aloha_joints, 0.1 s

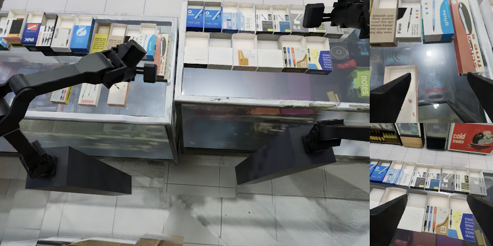R joints 1 71 73 -45 0 1, 353 -469 256, 73 1 -68, 0 -100 -1, 86. L joints -55 108 79 -34 -21 -39, 306 139 86, 54 -16 -83, -21 -98 5, 81. Camera -159 -5 833, 32 -2 -95, -8 -100 -1
[-0.967, 1.884, 1.382, -0.590, -0.361, -0.674, 0.94, 0.023, 1.234, 1.269, -0.778, 0.007, 0.019, 1.00]

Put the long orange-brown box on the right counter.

[-1.028, 2.078, 1.641, -0.628, -0.401, -0.704, 1.00, 0.023, 1.234, 1.269, -0.778, 0.007, 0.019, 1.00]
